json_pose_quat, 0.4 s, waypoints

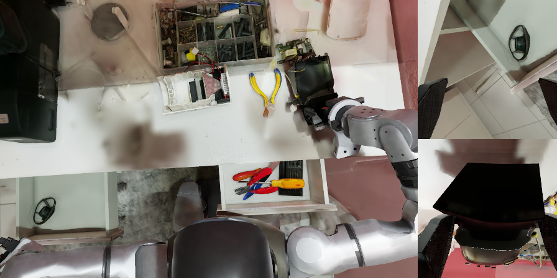R 276 -233 69, 41 9 -91, -22 98 -1, 69. L 20 487 48, 51 37 -78, -61 -49 -63, 81. Camera 151 -6 703, 11 5 -99, -6 -100 -5
{"right": {"position": [0.276, -0.233, 0.069], "rotation": [0.212, -0.107, 0.971, 0.021], "gripper": 0.069}, "left": {"position": [0.020, 0.487, 0.048], "rotation": [0.296, -0.847, 0.412, -0.157], "gripper": 0.081}}

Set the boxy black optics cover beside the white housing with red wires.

{"right": {"position": [0.277, -0.233, 0.073], "rotation": [0.215, -0.103, 0.971, 0.025], "gripper": 0.029}, "left": {"rotation": [0.296, -0.847, 0.412, -0.156], "gripper": 0.082}}
